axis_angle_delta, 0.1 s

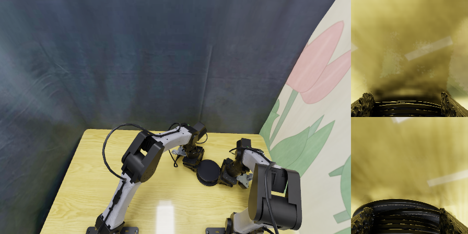R 241 -227 20, 12 31 -94, -92 38 0, 63. L 300 -119 14, -16 -31 -94, 89 -46 0, 63. Camera -116 -5 816, 68 -1 -74, 0 -100 1

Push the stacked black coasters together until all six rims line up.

right position: 0.4 0.0 -0.4; rotation: 0.77 -0.53 0.35 1.0; gripper: 5.3
left position: -0.9 -1.0 -0.1; rotation: -0.38 0.92 0.01 1.1; gripper: 5.3
